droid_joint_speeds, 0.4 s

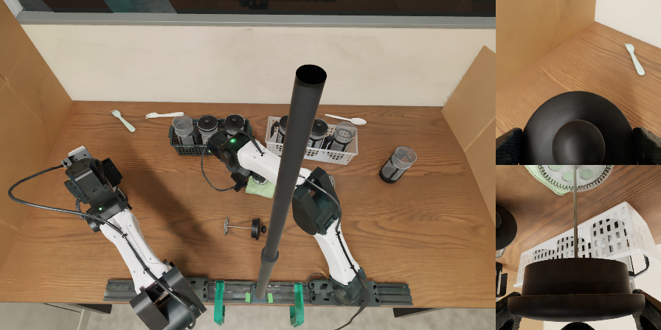R joints 48 127 114 -79 43 -82, 375 -13 152, 49 -48 -73, 75 66 6, 71. L joints 39 57 46 -15 1 0, 261 473 260, 68 58 -44, 65 -76 0, 71. Camera -153 43 979, 53 0 -85, 2 -100 1

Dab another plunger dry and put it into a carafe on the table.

[0.00, -0.01, -0.02, 0.02, 0.01, -0.01, 0.67, 0.01, 0.02, 0.03, -0.04, 0.02, 0.01, 0.67]
